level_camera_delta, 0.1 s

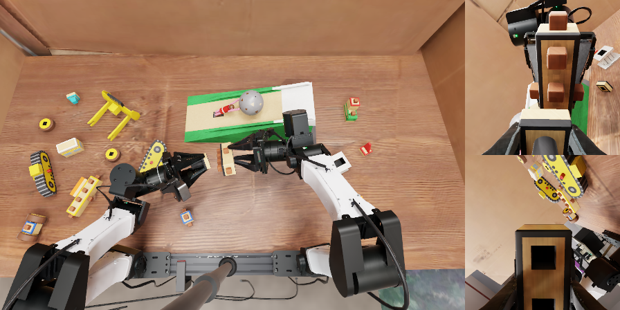R -1 662 233, -97 24 0, 17 70 -69, 31. L -78 642 200, 94 -2 34, 25 73 -64, 31. Camera 850, 0 95 33, 100 0 0

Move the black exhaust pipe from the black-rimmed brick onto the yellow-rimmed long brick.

R500497501501500500469 L499510495496501501469
